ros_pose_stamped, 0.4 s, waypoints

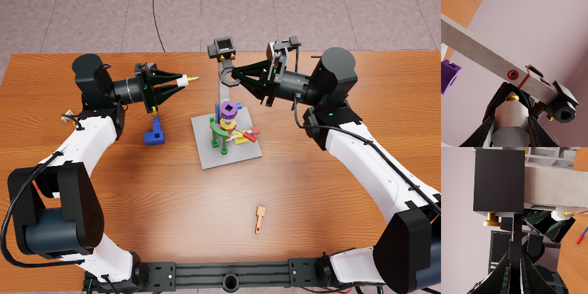R 402 -12 353, 29 96 1, 8 -2 -100, 8. L 433 122 287, 22 -98 -1, 52 11 84, 24. Camera 58 35 795, 37 -1 -93, -2 -100 1
right_pose: {position: {x: 0.4015, y: -0.0116, z: 0.3532}, orientation: {x: -0.701, y: 0.078, z: -0.133, w: 0.697}}
right_gripper: {position: 0.0075}
left_pose: {position: {x: 0.4328, y: 0.1219, z: 0.2867}, orientation: {x: 0.656, y: 0.273, z: -0.120, w: 0.693}}
left_gripper: {position: 0.0237}

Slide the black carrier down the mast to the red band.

right_pose: {position: {x: 0.4032, y: -0.0117, z: 0.3300}, orientation: {x: -0.705, y: 0.093, z: -0.119, w: 0.693}}
right_gripper: {position: 0.0000}
left_pose: {position: {x: 0.4328, y: 0.1218, z: 0.2867}, orientation: {x: 0.656, y: 0.273, z: -0.120, w: 0.693}}
left_gripper: {position: 0.0000}
